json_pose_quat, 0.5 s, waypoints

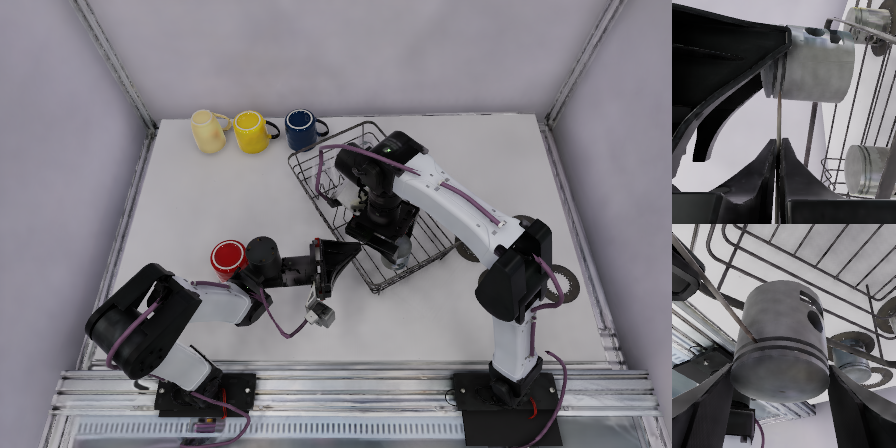R 241 -86 191, -1 0 -100, 86 -51 -1, 58. L 235 -7 184, 9 -100 -1, -10 0 -99, 2. Camera -156 7 954, 51 3 -86, 0 -100 -3
{"right": {"position": [0.241, -0.086, 0.191], "rotation": [0.001, -0.868, -0.496, 0.005], "gripper": 0.058}, "left": {"position": [0.235, -0.007, 0.184], "rotation": [0.005, 0.066, -0.707, 0.704], "gripper": 0.002}}

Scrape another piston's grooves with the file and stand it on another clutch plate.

{"right": {"position": [0.240, -0.091, 0.191], "rotation": [-0.005, -0.934, -0.358, 0.005], "gripper": 0.017}, "left": {"position": [0.234, -0.008, 0.184], "rotation": [0.003, 0.071, -0.708, 0.703], "gripper": 0.000}}
